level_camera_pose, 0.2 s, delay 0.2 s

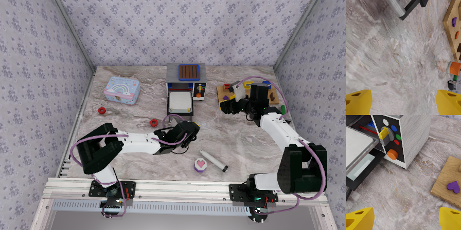R 235 743 534, -47 58 67, 85 9 53, 59. L 72 828 414, 52 64 57, 49 -77 41, 58. Camera 906, -2 85 53, 100 2 0
R559686384453558567585509553059 L518707354552564557549423541058

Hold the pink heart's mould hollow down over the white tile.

R559683383454557568585508551060 L518706341555580524559443557068
